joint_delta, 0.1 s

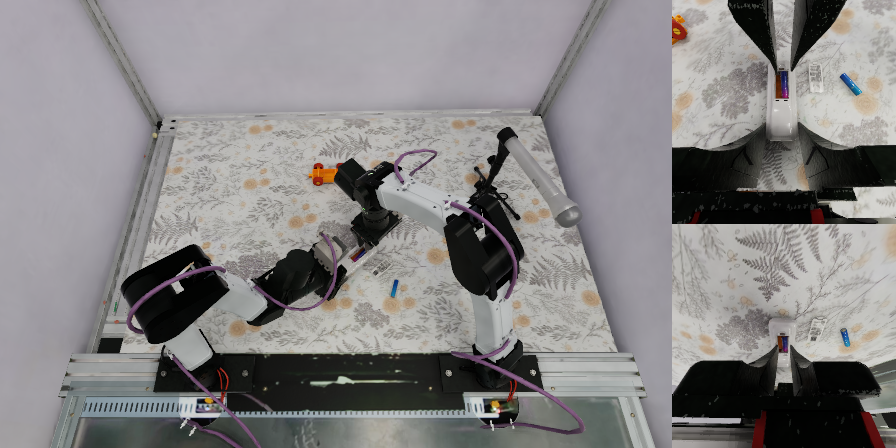R joints 39 116 89 -62 8 87, 290 -51 52, 12 -9 -99, -74 -68 -3, 17. L joints -52 95 21 48 -3 -2, 235 17 19, 59 -67 -44, -75 -66 1, 46. Camera -179 -5 954, 50 3 -86, 0 -100 -3

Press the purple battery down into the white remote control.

R496488499503492502499 L498508490461498499455
